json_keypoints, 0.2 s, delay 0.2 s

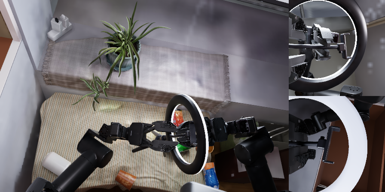R 324 -35 463, -28 96 6, 94 26 20, 10. L 334 -34 411, -8 -89 46, -98 0 -18, 32. Camera 113 234 1133, 44 -18 -88, 5 -97 23
{"right": {"points": [357.1, -149.6, 456.2, 309.9, -38.4, 460.4, 338.2, -30.6, 466.5]}, "left": {"points": [343.7, 71.9, 355.9, 308.3, -34.5, 405.8, 359.2, -34.4, 415.3]}}

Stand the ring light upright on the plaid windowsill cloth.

{"right": {"points": [347.8, -152.9, 465.9, 311.6, -38.2, 471.1, 330.8, -34.1, 475.2]}, "left": {"points": [335.8, 139.1, 321.8, 275.9, 32.3, 366.7, 376.2, 32.6, 385.2]}}
